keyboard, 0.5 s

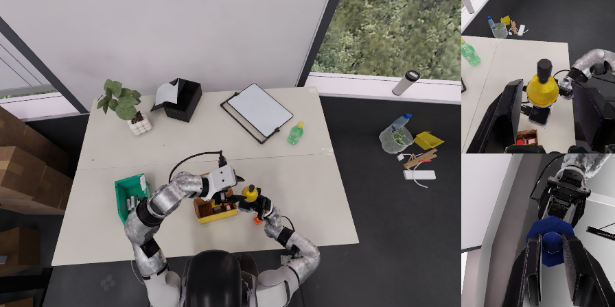R 58 696 189, -51 -85 13, -22 -2 -98, 17. L 30 606 184, 83 55 11, 15 -1 -99, 44. Camera 1002, 0 90 43, 100 0 0

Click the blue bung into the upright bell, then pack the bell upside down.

R> x17 L> a17 r8 s2
